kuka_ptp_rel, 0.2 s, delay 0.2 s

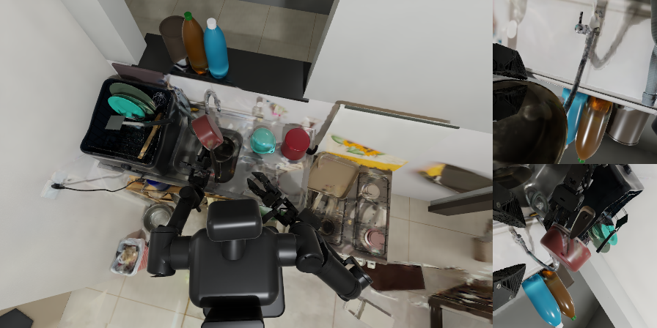R joints 39 -41 11 -132 40 -14 -9, 322 -68 366, 75 66 3, 33 -42 85, 49. L joints -4 19 -21 -83 120 8 -32, 563 130 312, 90 -30 31, -20 34 92, 9. Camera 20 -44 1450, 32 0 -95, -3 -100 -1

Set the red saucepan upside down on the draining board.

R: PTP_REL {A1 2.09, A2 1.31, A3 -0.12, A4 -3.98, A5 6.14, A6 1.56, A7 1.34}
R: GRIP(50.4)
L: PTP_REL {A1 -1.40, A2 -4.83, A3 -0.16, A4 2.66, A5 2.30, A6 0.67, A7 -4.62}
L: GRIP(0.0)
